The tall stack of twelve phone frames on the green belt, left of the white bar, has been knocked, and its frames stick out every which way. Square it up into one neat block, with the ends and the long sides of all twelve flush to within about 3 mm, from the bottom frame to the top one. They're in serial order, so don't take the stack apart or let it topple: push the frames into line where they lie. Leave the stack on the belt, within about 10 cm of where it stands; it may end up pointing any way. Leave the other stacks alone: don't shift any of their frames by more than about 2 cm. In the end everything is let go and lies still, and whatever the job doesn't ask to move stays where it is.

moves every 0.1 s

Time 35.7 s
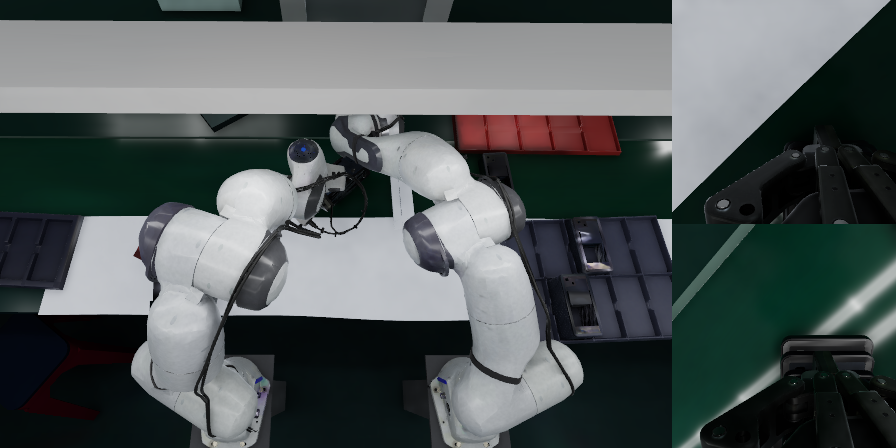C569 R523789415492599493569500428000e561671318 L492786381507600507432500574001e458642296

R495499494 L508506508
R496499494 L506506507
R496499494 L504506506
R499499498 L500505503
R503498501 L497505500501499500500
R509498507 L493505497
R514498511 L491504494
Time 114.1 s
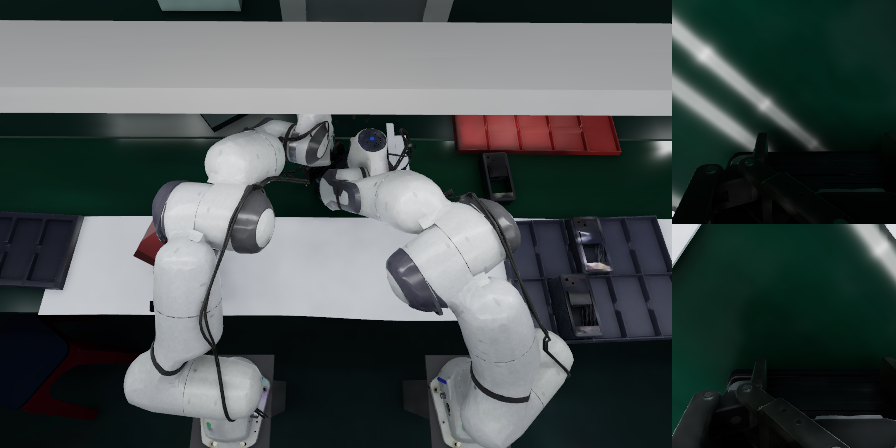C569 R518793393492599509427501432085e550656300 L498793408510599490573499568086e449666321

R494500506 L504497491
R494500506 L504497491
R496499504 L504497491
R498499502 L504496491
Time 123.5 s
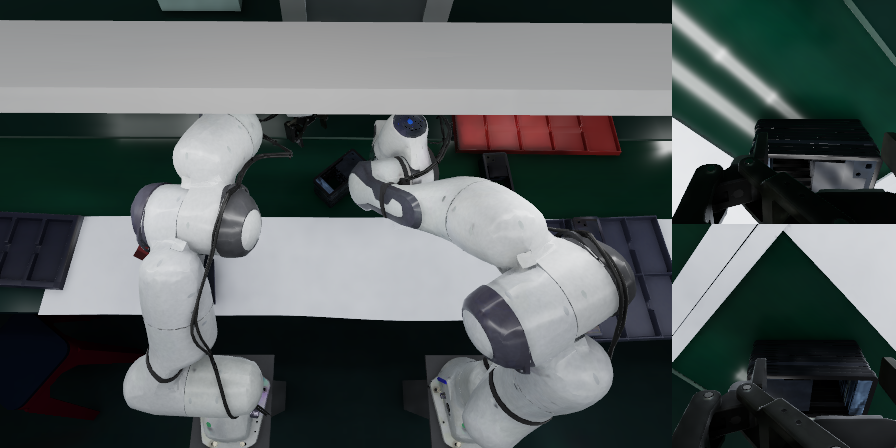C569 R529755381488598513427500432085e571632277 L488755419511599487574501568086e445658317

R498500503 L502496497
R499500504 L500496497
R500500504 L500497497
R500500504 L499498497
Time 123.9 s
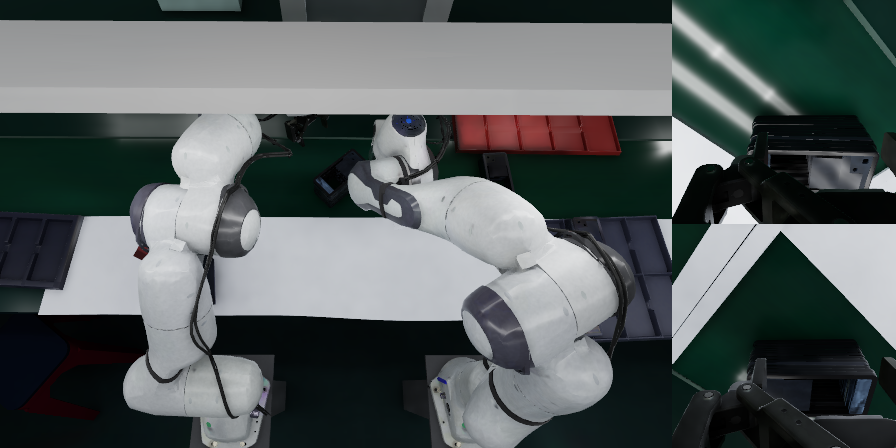C569 R528754381488599512426499433085e571632277 L489755419512598487574500568086e444658317

R500501504 L499499497
R499502503 L499500497
R500502502 L499500498
R500502501
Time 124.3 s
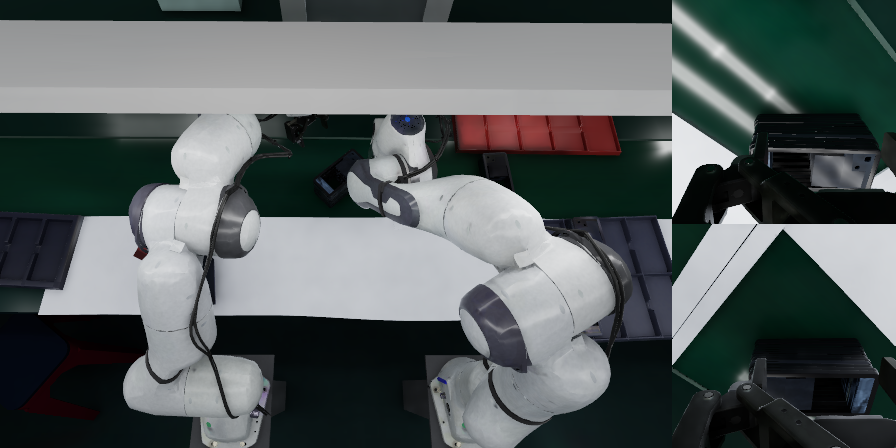C569 R528755382489599512426500433085e571633277 L489754418512598486574500568086e444657316

hold
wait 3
R497508503 L503509497
R494517506 L506518494
R491531509499500500500 L509532492501500500500
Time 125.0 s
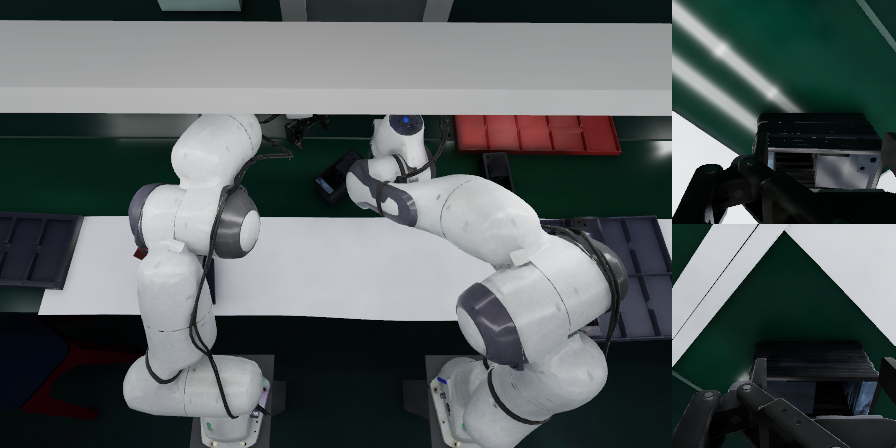C569 R528756382489599512426500433085e570633278 L489756417512598485574501567086e444657316

R488543513 L511542492
R486551514 L512549493503500501500
R488555515500500500500 L512553495
R491546513 L510545499
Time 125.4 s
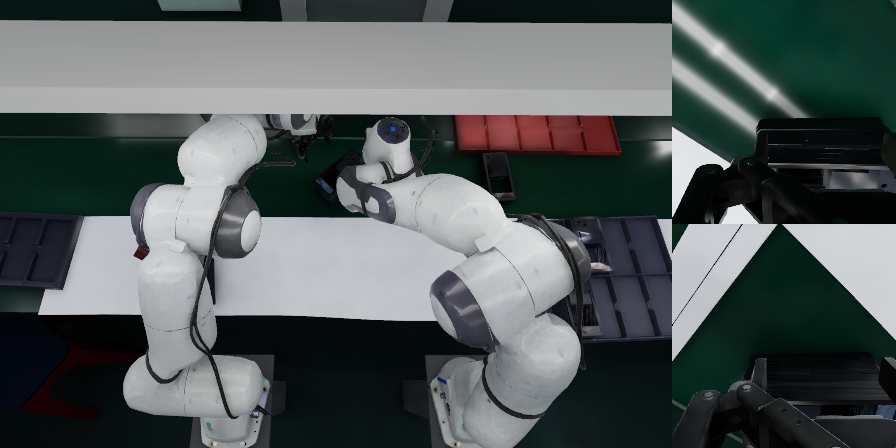C569 R526770384492599510425501434085e562639285 L491768412512598486574501567086e445658316

R492544513 L509546502503499502500
R492541512 L508546505503499502500
R494530510500498503500 L506537507503499502500
R495528509500498503500 L506537507503499503500
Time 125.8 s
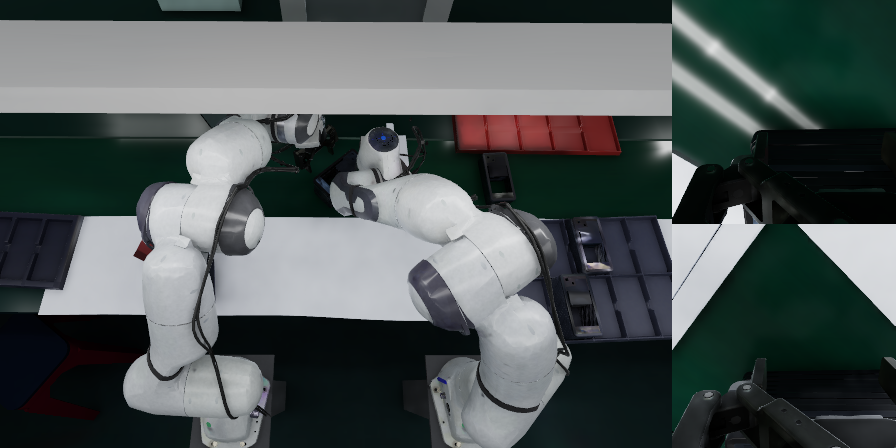C569 R524781386494599510425502434085e556645292 L493779410513598486574500567086e446661319

R495525508500498503500 L505534507503499503500
R495521507501499503500 L504530508503499504500
R495520507501499503500 L504528507503499504500
R495519506 L504526508504499504500
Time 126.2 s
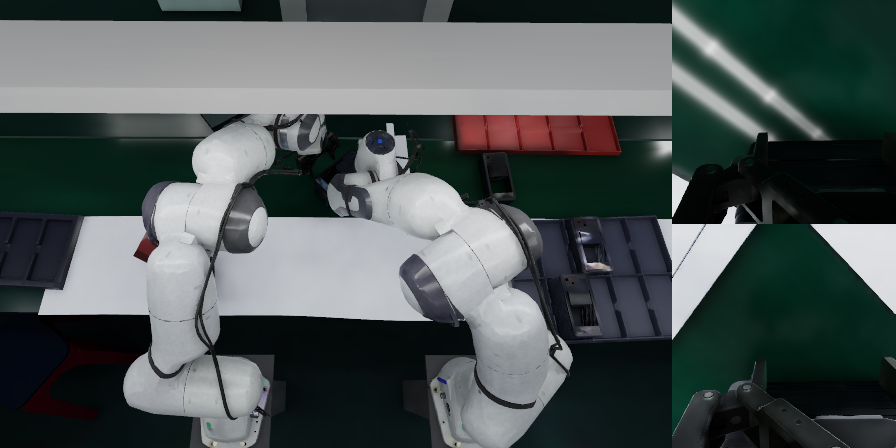C569 R523787387494599509425501434085e553649295 L494785409513598486574500567086e447663320

R496517506500499503500 L504524508504499504500
R497513505500499503500 L503520508504499504500
R497511506 L503518507503499504500
R496510506 L503517507503499504500
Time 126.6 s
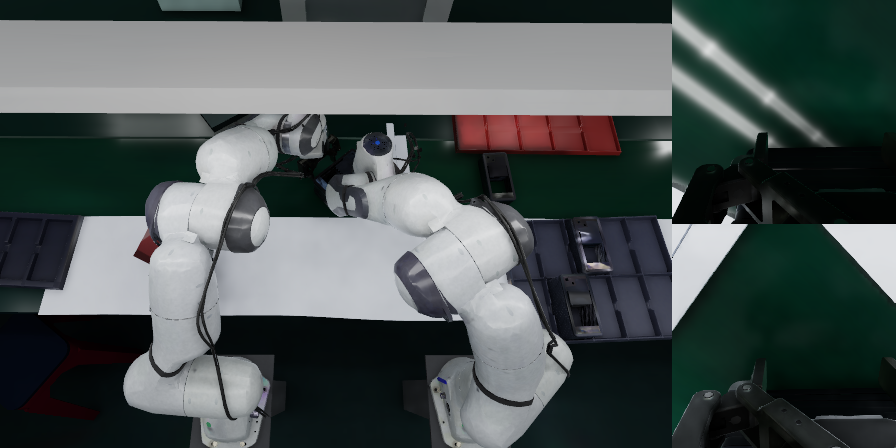C569 R523791388494599509425501434085e552652297 L495788409513598487574500567086e447664321

R495509506500498503500 L503517507504499504500
R494509506 L504517506504499504500
R494508507500499502500 L505517504504498505500
R495507505 L504515505504498504500
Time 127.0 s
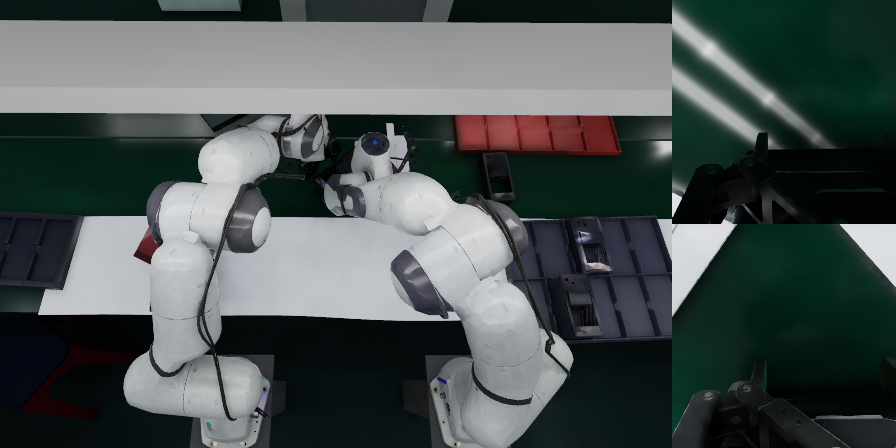C569 R521792390495599509425502434085e551653298 L496790408512598487574499568086e448664321

R496505503 L503513507503499504500
R497504501 L502511508503499504500
R498503500 L501510509503499504500
R498502499 L501510509503499504500
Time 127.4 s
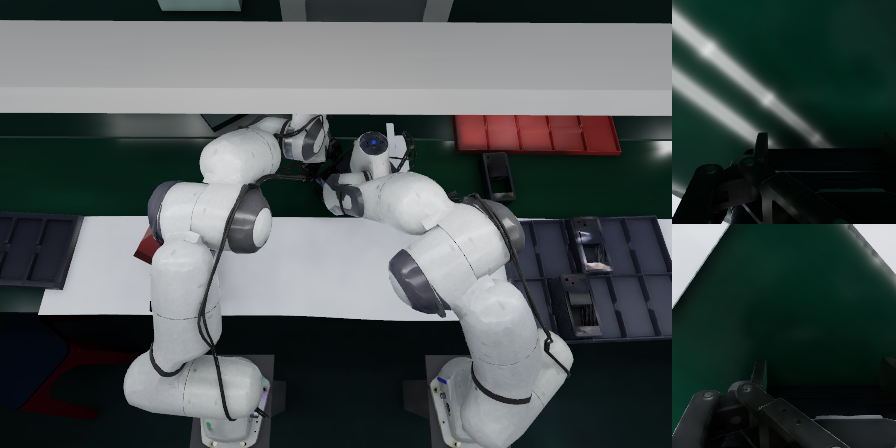C569 R521793391494599509425502434085e550654299 L496791407512599488573500568086e448665321

R498502499 L501510509503499504500
L502509508503500503500
L503507507
L502504506
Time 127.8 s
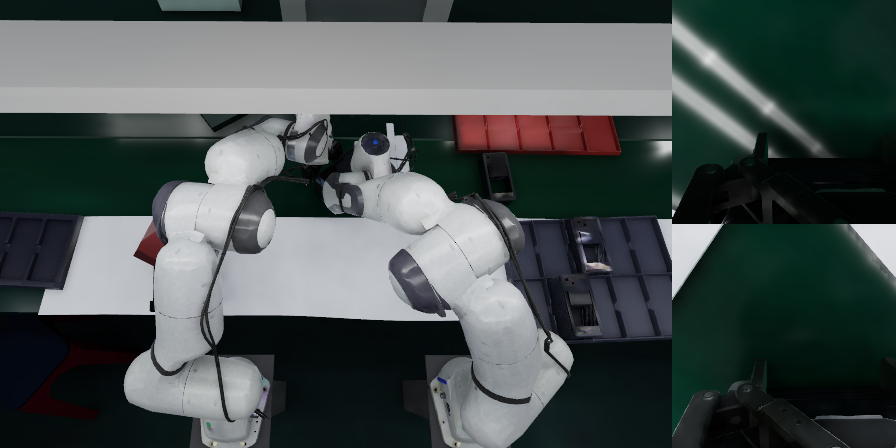C569 R520794390493599508425500433085e550654299 L496793408509599490573500568086e450666321

L501501505
L499499504
L499499502
hold
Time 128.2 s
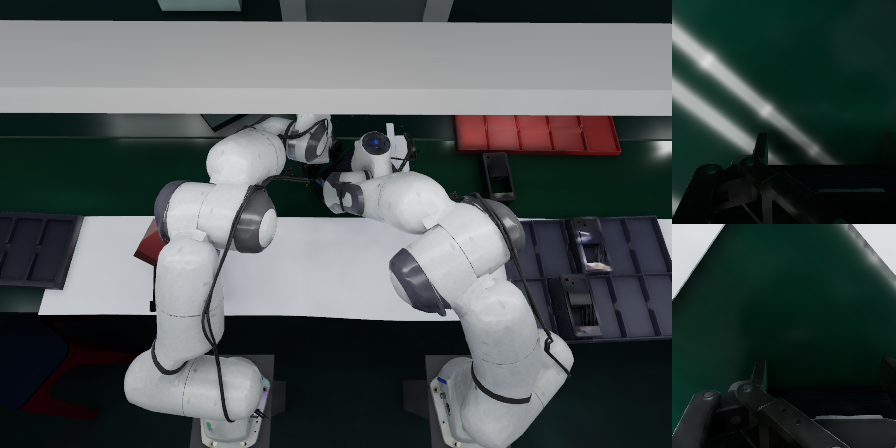C569 R521794390493599508425500433085e551654300 L496793410509599491573500568086e450667322

L500499498
L500499497
L500499497
L500499497
L500499497
L500499497
L500499497
L500499498
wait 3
R500501500 L500501499
R500505500 L499504498
R500508500 L499508498
R500511501 L499511497
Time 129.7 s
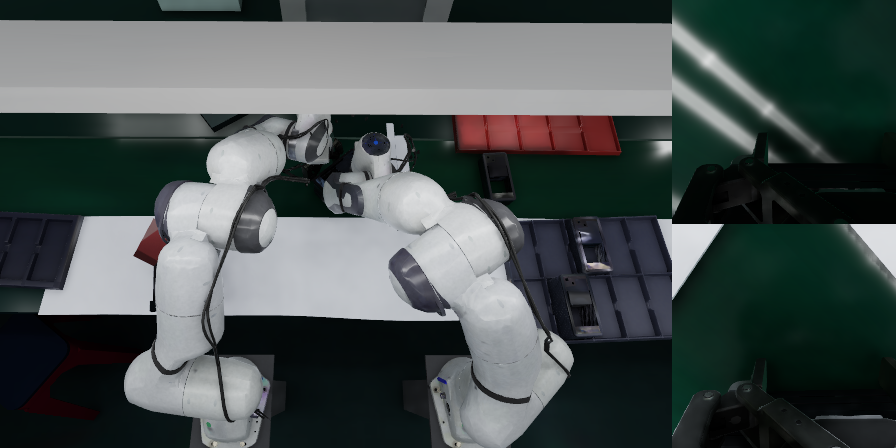C569 R521795390493599508425500433085e550655300 L497794409508599490573501568086e450667322

R499511503 L499512497
R498509505 L500511497
R497508506 L502510497
R496509507 L504510496
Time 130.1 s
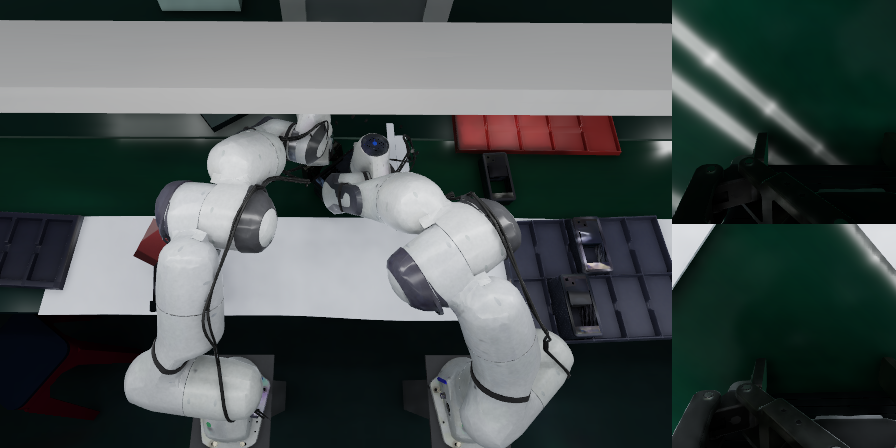C569 R520796391493599508425500434085e550656300 L496795408508599489573501568086e450667322

R495509507 L506510494
R495510508 L507511492
R495512508 L507511491
R495510507 L507511489
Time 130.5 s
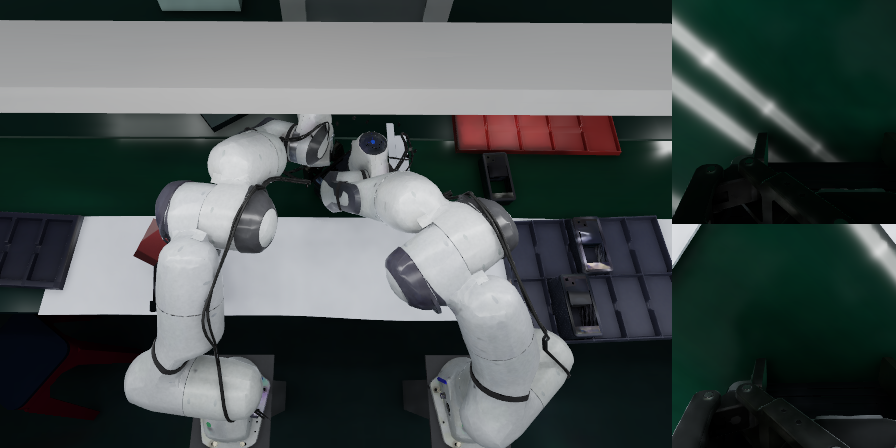C569 R519796392492599509426500433085e549657301 L497795408509599490574500568086e450667322

R495509506500500500500 L508510488500501500500
R495511506 L508508487
R495510506 L508506487
R495509506 L508506487
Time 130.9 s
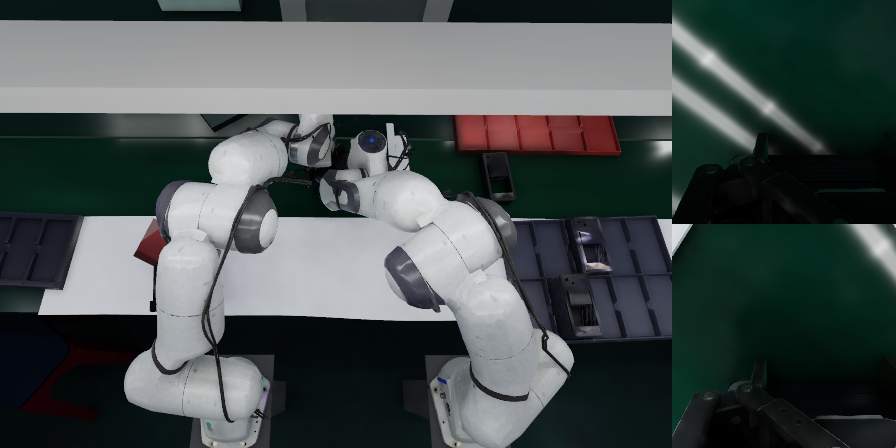C569 R518796394492599509426500433085e549658302 L498795408508599490574500567086e451667322

R494509507 L509507486
R494508507 L510507486
R493508508 L510507485
R493507508 L511507485
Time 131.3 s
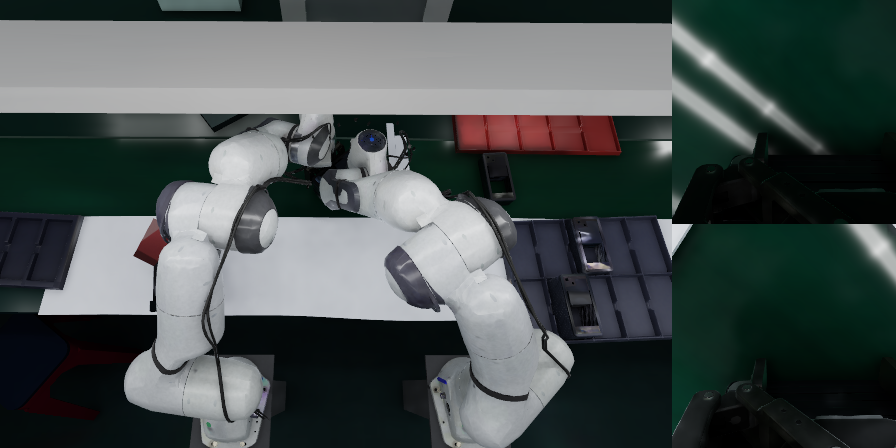C569 R518796394492599508426499433085e549658302 L498795408508599490574500567086e451667322

R493507508 L511507485
R493507508 L511507485
R493506508 L511507485
R493506508 L511508485
R493506508 L511508485
R493506508 L511508485
R493506508 L511508485
R493505508 L511508485
R500500500500500500500 L500500500
hold
R500499499
R501498499
R501498498
R501498498
R501498498
R501498498
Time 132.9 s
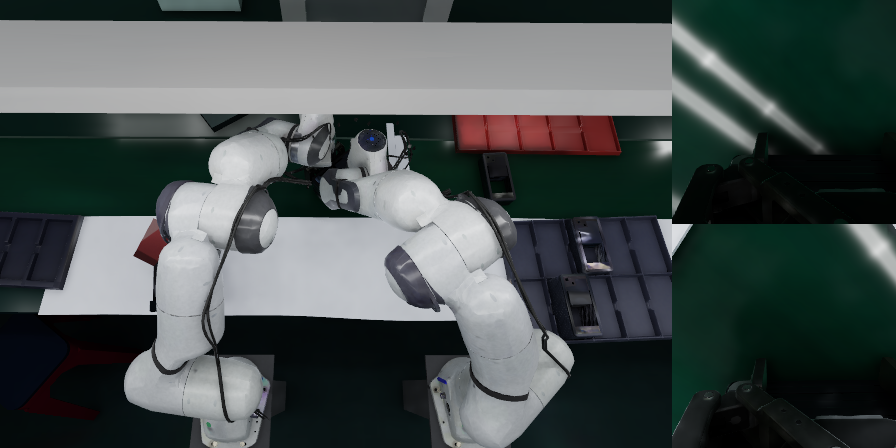C569 R518796394492599508426499433085e549658302 L498795408508599490574501567086e451667322

R501498498
R501498498
R501498498
R501498498
R501498498
R501498498
R502497497501500500500 L499500502
R504497495502500501500 L498499504499500498500
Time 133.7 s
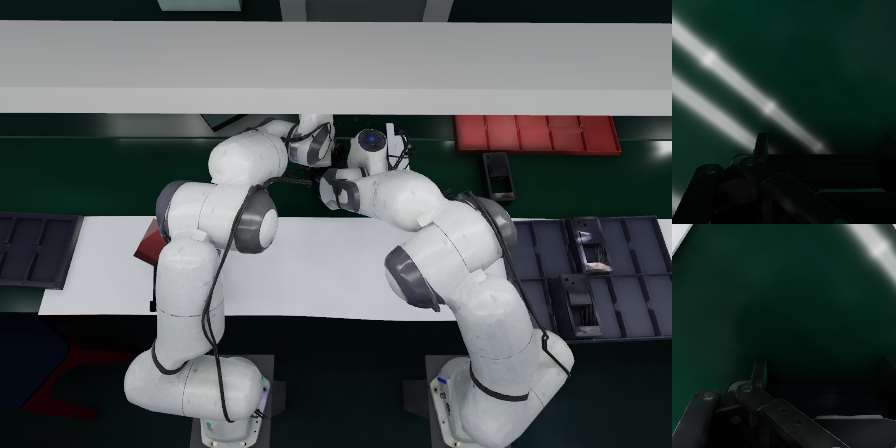C569 R518796394492599508426499433085e549658302 L498795408508599490574501567086e450667322

R507494492503500501500 L496497507
R509492489503500502500 L493496510498500497500
R512487484 L491492513
R514482480 L490489516
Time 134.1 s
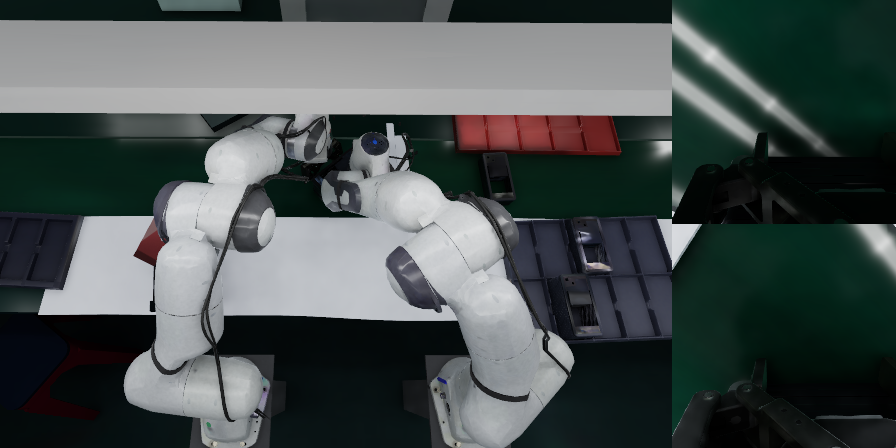C569 R519796393491599510426500433085e550656301 L496793409510599488574501567086e449667322

R515472477 L490480517
R515462477 L491473517
R516449476501499501500 L491461517
R518440474502499501500 L490451516
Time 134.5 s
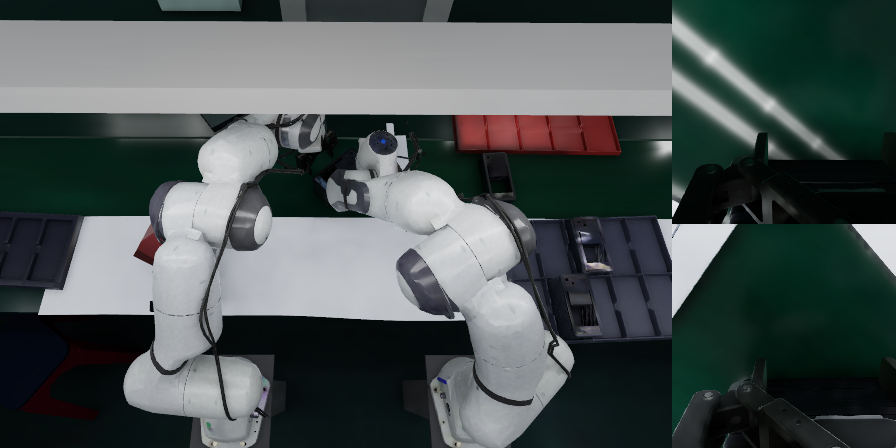C569 R522788391489599512425500434085e554650297 L493786414511599487574501567086e448666322

R518434472 L489441513
R517431469 L489435511500500499500
R515432471 L490435508
R513435473 L491437506
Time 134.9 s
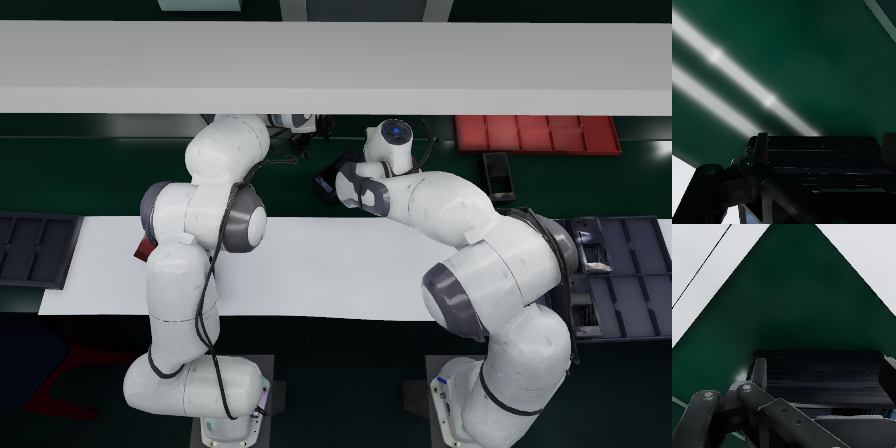C569 R525769388488598513427500432085e561640287 L490769418511598487574501567086e446662320

R511442477 L493444503
R509449480 L495450501
R508466483 L497467500
R507481486 L497481499
